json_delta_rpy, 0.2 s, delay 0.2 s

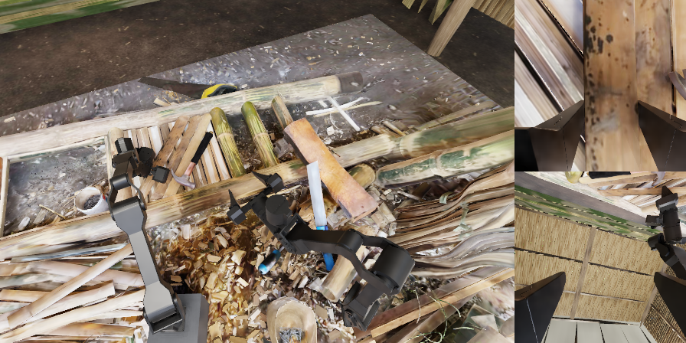R 345 58 377, 83 55 -11, -56 79 -26, 85. L 559 440 130, 46 -10 -88, -31 -95 -6, 43. Camera -100 34 1100, 56 -3 -83, -3 -100 1

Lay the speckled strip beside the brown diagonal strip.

{"left": {"position": {"x": 0.0, "y": 0.6, "z": -3.1}, "rotation": {"roll": 0.0, "pitch": 0.1, "yaw": 0.0}, "grip": 0.00}}
